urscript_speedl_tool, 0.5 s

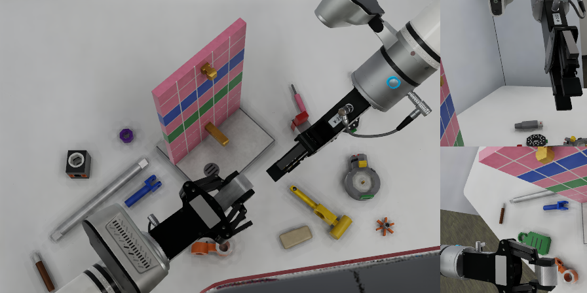R 82 622 213, -61 69 -38, 49 71 51, 35. L 22 667 195, 73 26 63, 63 10 -77, 24. Camera 831, 0 93 36, 100 0 0

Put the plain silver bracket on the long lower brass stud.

speedl(in_tool([0.000, 0.000, 0.000, 0.00, 0.00, 0.00]), a=5) # right
rq_move(112) # right
speedl(in_tool([0.002, 0.005, 0.004, 0.00, 0.01, 0.03]), a=5) # left
rq_move(255) # left
